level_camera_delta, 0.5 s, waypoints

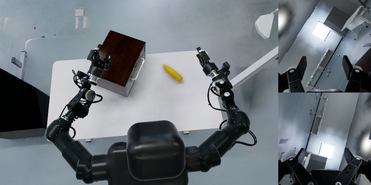R 334 978 590, -42 4 91, -26 -96 -7, 87. L -199 877 548, 34 -17 92, 51 86 -3, 69. Camera 1253, -1 95 32, 100 1 0

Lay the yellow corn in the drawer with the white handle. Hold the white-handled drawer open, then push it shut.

R485539474498485460495 L566521467498507504491
